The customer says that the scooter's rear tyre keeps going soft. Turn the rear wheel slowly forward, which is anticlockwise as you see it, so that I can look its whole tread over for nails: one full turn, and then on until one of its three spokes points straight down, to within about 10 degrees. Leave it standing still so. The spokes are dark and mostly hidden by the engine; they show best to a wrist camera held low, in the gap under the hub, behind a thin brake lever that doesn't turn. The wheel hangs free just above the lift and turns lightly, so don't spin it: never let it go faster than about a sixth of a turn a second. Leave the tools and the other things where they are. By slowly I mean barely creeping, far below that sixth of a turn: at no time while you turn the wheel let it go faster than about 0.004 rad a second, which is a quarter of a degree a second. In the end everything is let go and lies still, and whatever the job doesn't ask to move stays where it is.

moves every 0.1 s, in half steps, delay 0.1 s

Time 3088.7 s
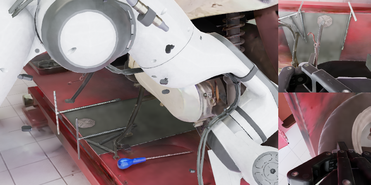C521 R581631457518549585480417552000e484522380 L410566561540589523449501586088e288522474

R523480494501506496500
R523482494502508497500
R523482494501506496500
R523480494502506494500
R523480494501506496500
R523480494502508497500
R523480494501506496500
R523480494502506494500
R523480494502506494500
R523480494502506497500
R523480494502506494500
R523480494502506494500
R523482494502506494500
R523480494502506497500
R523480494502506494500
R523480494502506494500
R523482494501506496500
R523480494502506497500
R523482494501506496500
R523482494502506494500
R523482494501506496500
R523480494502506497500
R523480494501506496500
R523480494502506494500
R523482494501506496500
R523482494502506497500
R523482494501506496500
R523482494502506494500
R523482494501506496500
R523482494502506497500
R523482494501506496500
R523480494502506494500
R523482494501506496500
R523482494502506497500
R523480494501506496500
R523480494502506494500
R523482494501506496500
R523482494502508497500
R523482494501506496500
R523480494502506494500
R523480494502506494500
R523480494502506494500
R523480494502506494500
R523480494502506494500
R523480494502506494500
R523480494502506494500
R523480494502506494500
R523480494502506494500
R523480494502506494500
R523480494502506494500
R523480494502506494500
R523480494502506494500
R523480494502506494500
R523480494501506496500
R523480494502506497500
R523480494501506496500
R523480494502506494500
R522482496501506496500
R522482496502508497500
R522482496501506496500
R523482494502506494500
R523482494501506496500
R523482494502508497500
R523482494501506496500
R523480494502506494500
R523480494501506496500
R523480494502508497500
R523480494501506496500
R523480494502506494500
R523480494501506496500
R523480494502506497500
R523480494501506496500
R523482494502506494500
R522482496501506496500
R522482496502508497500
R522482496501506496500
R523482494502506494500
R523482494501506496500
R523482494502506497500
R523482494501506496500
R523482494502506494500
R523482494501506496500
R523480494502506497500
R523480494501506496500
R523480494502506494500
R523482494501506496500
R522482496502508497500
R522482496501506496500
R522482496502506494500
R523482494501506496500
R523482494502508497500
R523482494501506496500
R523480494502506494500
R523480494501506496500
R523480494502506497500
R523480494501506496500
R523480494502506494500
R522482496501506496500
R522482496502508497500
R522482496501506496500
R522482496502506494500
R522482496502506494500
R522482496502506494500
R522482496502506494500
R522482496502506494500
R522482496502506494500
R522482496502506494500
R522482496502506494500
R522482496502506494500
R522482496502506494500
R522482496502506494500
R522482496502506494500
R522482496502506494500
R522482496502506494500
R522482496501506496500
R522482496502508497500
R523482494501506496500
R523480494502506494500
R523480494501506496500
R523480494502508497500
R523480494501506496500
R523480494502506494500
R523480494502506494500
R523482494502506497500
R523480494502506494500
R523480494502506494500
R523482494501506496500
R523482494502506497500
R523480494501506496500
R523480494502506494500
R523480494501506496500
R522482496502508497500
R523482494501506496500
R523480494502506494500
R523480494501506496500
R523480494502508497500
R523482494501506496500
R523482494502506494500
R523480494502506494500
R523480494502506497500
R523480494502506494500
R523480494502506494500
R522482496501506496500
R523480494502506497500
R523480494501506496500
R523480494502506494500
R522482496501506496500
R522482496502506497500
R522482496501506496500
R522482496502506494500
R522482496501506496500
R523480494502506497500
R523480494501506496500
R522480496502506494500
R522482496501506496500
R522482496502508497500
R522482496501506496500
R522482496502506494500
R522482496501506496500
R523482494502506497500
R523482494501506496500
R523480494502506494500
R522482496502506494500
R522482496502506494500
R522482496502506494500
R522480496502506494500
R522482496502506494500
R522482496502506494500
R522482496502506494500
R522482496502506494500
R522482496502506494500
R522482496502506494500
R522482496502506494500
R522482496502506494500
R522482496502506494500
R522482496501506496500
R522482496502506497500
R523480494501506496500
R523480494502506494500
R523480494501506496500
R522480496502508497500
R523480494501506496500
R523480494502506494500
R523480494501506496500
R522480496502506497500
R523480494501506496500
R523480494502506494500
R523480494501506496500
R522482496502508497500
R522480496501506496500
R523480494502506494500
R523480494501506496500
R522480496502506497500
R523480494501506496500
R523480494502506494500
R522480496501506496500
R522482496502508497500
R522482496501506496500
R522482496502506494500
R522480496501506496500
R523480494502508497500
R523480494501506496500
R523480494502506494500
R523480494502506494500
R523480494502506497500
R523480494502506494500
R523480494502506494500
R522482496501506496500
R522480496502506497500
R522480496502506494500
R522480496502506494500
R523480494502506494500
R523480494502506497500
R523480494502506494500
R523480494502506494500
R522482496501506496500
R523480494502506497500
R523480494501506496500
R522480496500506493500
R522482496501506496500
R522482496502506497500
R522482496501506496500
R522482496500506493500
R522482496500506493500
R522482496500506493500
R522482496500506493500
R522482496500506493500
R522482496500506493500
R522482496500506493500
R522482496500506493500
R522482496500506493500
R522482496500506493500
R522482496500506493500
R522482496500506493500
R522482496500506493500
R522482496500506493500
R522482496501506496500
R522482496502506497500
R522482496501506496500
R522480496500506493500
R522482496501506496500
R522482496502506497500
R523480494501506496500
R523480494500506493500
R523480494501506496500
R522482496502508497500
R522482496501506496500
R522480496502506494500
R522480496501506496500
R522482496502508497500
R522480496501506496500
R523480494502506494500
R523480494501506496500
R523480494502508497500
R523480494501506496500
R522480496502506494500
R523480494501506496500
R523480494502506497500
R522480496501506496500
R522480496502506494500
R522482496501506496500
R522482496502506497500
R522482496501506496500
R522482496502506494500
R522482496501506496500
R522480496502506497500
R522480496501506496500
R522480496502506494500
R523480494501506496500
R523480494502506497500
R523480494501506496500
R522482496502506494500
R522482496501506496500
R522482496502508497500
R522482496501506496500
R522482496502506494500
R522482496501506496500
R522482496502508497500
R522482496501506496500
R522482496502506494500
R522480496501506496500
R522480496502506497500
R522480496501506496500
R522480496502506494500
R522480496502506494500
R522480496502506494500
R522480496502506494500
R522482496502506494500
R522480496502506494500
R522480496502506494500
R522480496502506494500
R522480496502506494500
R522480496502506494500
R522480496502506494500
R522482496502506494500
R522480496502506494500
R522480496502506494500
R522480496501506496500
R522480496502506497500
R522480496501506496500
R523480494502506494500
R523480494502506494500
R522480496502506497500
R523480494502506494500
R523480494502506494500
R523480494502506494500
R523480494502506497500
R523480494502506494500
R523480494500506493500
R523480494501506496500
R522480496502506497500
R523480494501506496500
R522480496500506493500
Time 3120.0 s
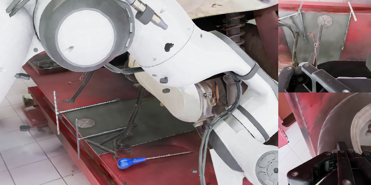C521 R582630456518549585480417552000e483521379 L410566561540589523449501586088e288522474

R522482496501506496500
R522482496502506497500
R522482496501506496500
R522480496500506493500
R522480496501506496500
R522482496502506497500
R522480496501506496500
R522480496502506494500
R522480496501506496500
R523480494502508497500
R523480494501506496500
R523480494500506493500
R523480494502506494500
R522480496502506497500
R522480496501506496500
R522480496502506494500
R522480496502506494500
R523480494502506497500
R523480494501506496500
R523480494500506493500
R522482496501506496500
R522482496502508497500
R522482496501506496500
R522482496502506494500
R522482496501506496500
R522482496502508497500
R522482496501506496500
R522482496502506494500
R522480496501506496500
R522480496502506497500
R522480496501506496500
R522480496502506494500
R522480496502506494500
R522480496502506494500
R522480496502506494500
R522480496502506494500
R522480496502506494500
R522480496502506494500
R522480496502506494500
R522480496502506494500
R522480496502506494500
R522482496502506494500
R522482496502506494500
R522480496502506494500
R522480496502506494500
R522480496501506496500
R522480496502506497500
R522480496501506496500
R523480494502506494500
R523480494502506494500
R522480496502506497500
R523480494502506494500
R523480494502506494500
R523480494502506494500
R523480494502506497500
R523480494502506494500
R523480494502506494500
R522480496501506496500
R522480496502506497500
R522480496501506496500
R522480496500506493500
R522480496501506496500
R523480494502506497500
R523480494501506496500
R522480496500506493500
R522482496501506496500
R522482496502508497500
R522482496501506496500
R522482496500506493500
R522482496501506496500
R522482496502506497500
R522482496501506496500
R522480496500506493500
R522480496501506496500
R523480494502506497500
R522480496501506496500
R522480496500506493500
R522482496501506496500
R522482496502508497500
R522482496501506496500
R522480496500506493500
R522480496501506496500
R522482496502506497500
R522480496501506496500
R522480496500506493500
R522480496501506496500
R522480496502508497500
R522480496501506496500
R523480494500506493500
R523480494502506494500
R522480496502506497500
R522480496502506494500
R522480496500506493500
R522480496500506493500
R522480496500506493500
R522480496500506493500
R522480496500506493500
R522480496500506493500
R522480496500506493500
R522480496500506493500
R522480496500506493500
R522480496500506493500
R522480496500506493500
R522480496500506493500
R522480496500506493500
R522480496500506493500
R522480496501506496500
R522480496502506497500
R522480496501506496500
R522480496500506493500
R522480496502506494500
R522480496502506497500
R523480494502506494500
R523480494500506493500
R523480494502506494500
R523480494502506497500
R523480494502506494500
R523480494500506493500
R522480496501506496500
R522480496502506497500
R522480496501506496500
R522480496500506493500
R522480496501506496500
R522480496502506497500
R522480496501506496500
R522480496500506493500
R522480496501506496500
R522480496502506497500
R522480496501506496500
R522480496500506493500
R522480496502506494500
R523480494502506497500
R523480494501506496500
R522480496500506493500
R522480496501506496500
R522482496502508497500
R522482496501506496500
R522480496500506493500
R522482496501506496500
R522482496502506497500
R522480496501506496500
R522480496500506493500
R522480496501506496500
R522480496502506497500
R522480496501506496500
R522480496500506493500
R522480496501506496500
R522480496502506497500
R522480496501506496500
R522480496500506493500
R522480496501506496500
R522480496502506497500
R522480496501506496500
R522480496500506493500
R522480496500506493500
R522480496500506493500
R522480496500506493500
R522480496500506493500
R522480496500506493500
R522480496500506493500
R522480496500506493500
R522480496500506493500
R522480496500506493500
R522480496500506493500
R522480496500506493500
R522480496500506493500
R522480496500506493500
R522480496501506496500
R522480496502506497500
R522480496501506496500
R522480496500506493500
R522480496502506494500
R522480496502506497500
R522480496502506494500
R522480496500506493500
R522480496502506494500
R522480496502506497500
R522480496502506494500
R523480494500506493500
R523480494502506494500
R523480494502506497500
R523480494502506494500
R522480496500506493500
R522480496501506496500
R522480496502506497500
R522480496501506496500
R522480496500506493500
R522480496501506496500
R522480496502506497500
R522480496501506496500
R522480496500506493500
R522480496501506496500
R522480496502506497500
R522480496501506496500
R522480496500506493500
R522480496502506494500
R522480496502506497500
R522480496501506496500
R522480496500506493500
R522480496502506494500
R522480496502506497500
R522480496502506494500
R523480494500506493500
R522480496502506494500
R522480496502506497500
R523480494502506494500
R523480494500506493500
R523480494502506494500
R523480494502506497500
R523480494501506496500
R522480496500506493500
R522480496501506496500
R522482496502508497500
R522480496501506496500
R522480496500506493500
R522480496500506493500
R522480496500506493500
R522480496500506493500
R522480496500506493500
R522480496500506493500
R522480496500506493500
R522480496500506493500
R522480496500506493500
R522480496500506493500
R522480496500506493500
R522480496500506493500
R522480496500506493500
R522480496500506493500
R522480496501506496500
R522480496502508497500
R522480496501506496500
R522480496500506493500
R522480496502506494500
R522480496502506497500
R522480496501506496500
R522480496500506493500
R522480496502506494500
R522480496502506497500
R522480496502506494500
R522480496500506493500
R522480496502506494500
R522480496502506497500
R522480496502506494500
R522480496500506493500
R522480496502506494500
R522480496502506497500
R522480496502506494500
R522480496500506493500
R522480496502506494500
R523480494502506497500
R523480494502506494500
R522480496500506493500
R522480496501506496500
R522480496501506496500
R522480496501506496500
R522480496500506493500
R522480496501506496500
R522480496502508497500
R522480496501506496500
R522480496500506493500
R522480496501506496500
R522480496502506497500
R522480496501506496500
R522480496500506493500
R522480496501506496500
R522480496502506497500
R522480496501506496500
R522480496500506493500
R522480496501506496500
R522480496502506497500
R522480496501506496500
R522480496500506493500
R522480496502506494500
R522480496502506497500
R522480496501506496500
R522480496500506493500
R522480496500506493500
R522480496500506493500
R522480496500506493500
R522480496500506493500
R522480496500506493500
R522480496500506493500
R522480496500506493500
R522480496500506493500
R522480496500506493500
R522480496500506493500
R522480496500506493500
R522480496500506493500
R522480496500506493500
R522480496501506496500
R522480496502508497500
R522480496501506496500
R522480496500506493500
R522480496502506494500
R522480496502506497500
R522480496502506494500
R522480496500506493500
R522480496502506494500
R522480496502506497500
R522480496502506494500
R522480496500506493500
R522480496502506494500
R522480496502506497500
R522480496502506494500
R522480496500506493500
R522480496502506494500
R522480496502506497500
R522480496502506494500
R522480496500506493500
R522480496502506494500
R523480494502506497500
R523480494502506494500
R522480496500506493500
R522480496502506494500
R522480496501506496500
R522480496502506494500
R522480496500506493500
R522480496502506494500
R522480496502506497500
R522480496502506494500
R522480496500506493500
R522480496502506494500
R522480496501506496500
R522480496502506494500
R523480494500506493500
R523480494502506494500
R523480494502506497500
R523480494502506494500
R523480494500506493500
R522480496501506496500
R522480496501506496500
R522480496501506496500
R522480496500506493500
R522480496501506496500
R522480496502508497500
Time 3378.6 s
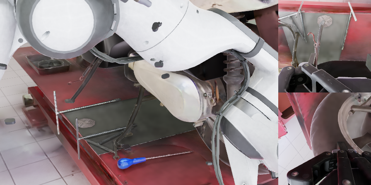C521 R586616448518549585480417553000e479516375 L410566561540589523449501586088e288522474

R521478502502504494500
R521478502503506495500
R521478502502506494500
R521478502503504492500
R521478502502506494500
R521478502502506497500
R521478502502506494500
R521478502503504492500
R521478502502504494500
R521478502503506495500
R521478502502504494500
R521478502503504492500
R521478502503504492500
R521478502503504492500
R521478502503504492500
R521478502503504492500
R521478502503504492500
R521478502503504492500
R521478502503504492500
R521478502503504492500
R521478502503504492500
R521478502503504492500
R521478502503504492500
R521478502503504492500
R521478502503504492500
R521478502502506494500
R521478502502506497500
R521478502502506494500
R521478502503504492500
R521478502502504494500
R521478502503506495500
R521478502502504494500
R521478502503504492500
R521478502502504494500
R521478502503506495500
R521478502502504494500
R521480502503504492500
R521480502502504494500
R521480502502506497500
R521480502502506494500
R521478502503504492500
R521478502502504494500
R521478502503506495500
R521478502502504494500
R521480502503504492500
R521478502502506494500
R521478502502506497500
R521480502502506494500
R521480502503504492500
R521478502502504494500
R521478502503506495500
R521478502502504494500
R521478502503504492500
R521478502502504494500
R521480502503506495500
R521480502502504494500
R521480502503504492500
R521480502502504494500
R521480502503506495500
R521480502502504494500
R521478502503504492500
R521478502502504494500
R521478502503506495500
R521478502502506494500
R521480502503504492500
R521478502502506494500
R521478502502506497500
R521478502502506494500
R521478502503504492500
R521478502502504494500
R521478502503506495500
R521478502502504494500
R521478502503504492500
R521478502503504492500
R521480502503504492500
R521480502503504492500
R521480502503504492500
R521480502503504492500
R521480502503504492500
R521480502503504492500
R521480502503504492500
R521480502503504492500
R521480502503504492500
R521480502503504492500
R521480502503504492500
R521480502503504492500
R521480502502506494500
R521480502502506497500
R521478502502504494500
R521478502503504492500
R521480502502504494500
R521480502502506497500
R521480502502504494500
R521480502503504492500
R521480502502504494500
R521480502503506495500
R521478502502504494500
R521478502503504492500
R521478502502504494500
R521480502503506495500
R521480502502504494500
R521480502503504492500
R521480502502506494500
R521480502502506497500
R521480502502506494500
R521480502503504492500
R521480502502504494500
R521478502503506495500
R521478502502504494500
R521478502503504492500
R521478502502504494500
R521480502502506497500
R521480502502504494500
R519480504503504492500
R519480504502504494500
R519480504503506495500
R521480502502504494500
R521478502503504492500
R521480502502504494500
R521480502503506495500
R521478502502504494500
R521478502503504492500
R521478502502504494500
R521478502502506497500
R521480502502506494500
R521480502503504492500
R519480504502504494500
R521480502503506495500
R519480504502504494500
R519480504503504492500
R519480504502504494500
R519480504503506495500
R519480504502504494500
R519478504503504492500
R519478504503504492500
R519478504503504492500
R519478504503504492500
R519478504503504492500
R519478504503504492500
R519478504503504492500
R519480504503504492500
R519480504503504492500
R519478504503504492500
R519478504503504492500
R519478504503504492500
R519480504503504492500
R519478504503504492500
R519478504502504494500
R519478504503506495500
R519478504502504494500
R519478504503504492500
R519478504502504494500
R521478502503506495500
R521478502502504494500
R521478502503504492500
R519478504502504494500
R519480504502506497500
R519480504502506494500
R519480504503504492500
R519480504502504494500
R521480502503506495500
R521478502502506494500
R521478502503504492500
R519478504502504494500
R519478504503506495500
R521478502502506494500
R519478504503504492500
R521478502502506494500
R521478502502506497500
R521478502502506494500
R521478502503504492500
R521478502502504494500
R521478502503506495500
R519478504502504494500
R519478504503504492500
R521478502502504494500
R521478502503506495500
R521478502502504494500
R519478504503504492500
R519478504502504494500
R519480504502506497500
R519478504502506494500
R519478504503504492500
R519478504502504494500
R521478502503506495500
R521478502502504494500
R519478504503504492500
R519478504502504494500
R519478504502506497500
R519478504502506494500
R519480504503504492500
R519480504502504494500
R519478504503506495500
R519478504502504494500
R519478504503504492500
R519480504503504492500
R519480504503504492500
R519480504503504492500
R519480504503504492500
R519480504503504492500
R519480504503504492500
R519480504503504492500
R519480504503504492500
R519480504503504492500
R519480504503504492500
R519480504503504492500
R519480504503504492500
R519480504503504492500
R519478504502504494500
R519478504503506495500
R519478504502504494500
R519480504503504492500
R519478504502504494500
R521478502503506495500
R521478502502504494500
R519478504503504492500
R521478502502504494500
R519480504503506495500
R519478504503506495500
R519478504503504492500
R519478504503506495500
R519478504502506497500
R519478504503506495500
R519478504503504492500
R521478502502504494500
R521478502503506495500
R519478504502504494500
R519478504503504492500
R519478504502504494500
R519478504503506495500
R519478504502504494500
R519478504503504492500
R519478504502504494500
R519478504503506495500
R519478504503504495500
R519478504503504492500
R519478504503506495500
R519478504503506495500
R519478504503506495500
R519478504503504492500
R519478504503506495500
R519478504503506495500
R519478504503506495500
R521478502503504492500
R521478502503506495500
R521478502503506495500
R521478502503506495500
R521478502503504492500
R519478504503506495500
R521478502503506495500
R519478504503506495500
R519478504503504492500
R521478502503506495500
R521478502503506495500
R521478502503506495500
R521478502503504492500
R521478502503504492500
R521478502503504492500
R521478502503504492500
R521478502503504492500
